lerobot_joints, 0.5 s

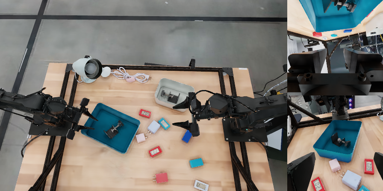R joints 6 56 36 -1 3 11, -19 -114 246, -2 93 -37, 99 -4 -15, 74. L joints -10 15 17 -31 1 11, -45 245 171, -18 -86 -48, 94 -29 17, 36. Camera -302 10 1039, 42 2 -91, 3 -100 0
{"right_j1.pos": 5.8, "right_j2.pos": 56.3, "right_j3.pos": 35.6, "right_j4.pos": -1.4, "right_j5.pos": 3.0, "right_j6.pos": 10.8, "right_grip.pos": 92, "left_j1.pos": -10.0, "left_j2.pos": 15.0, "left_j3.pos": 17.4, "left_j4.pos": -30.9, "left_j5.pos": 1.1, "left_j6.pos": 11.2, "left_grip.pos": 45}

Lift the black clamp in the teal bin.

{"right_j1.pos": 4.7, "right_j2.pos": 91.2, "right_j3.pos": 86.0, "right_j4.pos": -39.0, "right_j5.pos": 2.1, "right_j6.pos": 26.9, "right_grip.pos": 91, "left_j1.pos": -12.0, "left_j2.pos": 30.8, "left_j3.pos": 26.8, "left_j4.pos": -44.8, "left_j5.pos": 0.2, "left_j6.pos": 31.3, "left_grip.pos": 31}
